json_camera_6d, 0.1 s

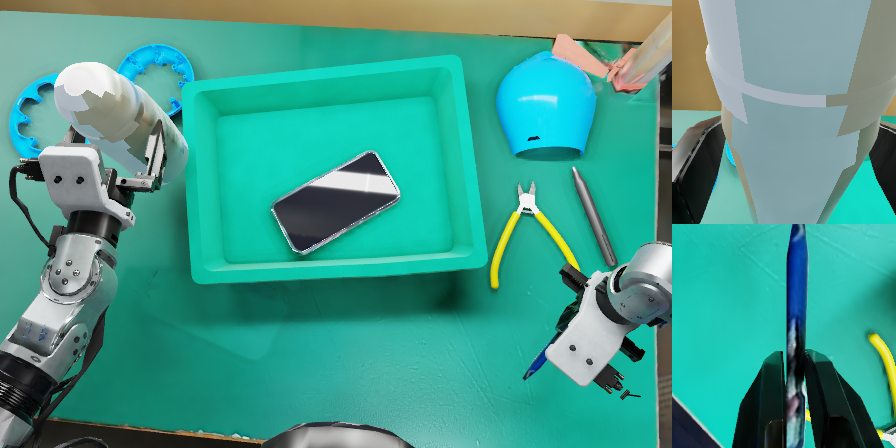R 266 121 743, -16 42 89, -74 -65 17, 9. L -225 -101 677, 9 -91 40, 100 7 -6, 75. Camera 865, -4 -20 -98
{"right": {"position": [0.266, 0.121, 0.743], "rotation": [-0.653, 0.634, -0.415, -0.740, -0.650, 0.170], "gripper": 0.009}, "left": {"position": [-0.225, -0.101, 0.677], "rotation": [-0.030, -0.401, -0.915, 0.995, 0.074, -0.065], "gripper": 0.075}}

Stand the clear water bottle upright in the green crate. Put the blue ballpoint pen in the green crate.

{"right": {"position": [0.250, 0.113, 0.745], "rotation": [-0.682, 0.607, -0.408, -0.711, -0.682, 0.175], "gripper": 0.000}, "left": {"position": [-0.211, -0.103, 0.678], "rotation": [-0.021, -0.401, -0.916, 0.990, 0.117, -0.074], "gripper": 0.058}}
